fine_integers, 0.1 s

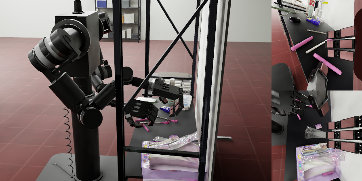R 542 -133 234, 46 78 -42, 56 -62 -55, 42, tips -25 92 160, -31 133 161, -37 155 138, -35 175 112. L 400 42 24, 33 -50 -80, -90 -42 -10, 41, tips -23 -99 156, -31 -140 156, -38 -160 132, -36 -178 105. Camera 518 -1775 925, -10 93 -34, 99 10 0
54189,-13328,23414,-20892,-4111,-9065,4199,-2508,9209,15966,-3142,13313,16121,-3714,15482,13774,-3459,17463,11203,39951,4163,2446,23074,-15187,8411,4136,-2306,-9875,15601,-3100,-14007,15639,-3825,-15969,13154,-3629,-17810,10453

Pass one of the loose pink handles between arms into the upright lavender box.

54181,-13318,23412,-20890,-4107,-9070,4120,-2520,9200,15982,-3106,13383,16183,-3713,15482,13774,-3425,17534,11258,39952,4167,2247,23087,-15218,8435,4075,-2318,-9866,15616,-3137,-13933,15581,-3854,-15912,13113,-3629,-17810,10453
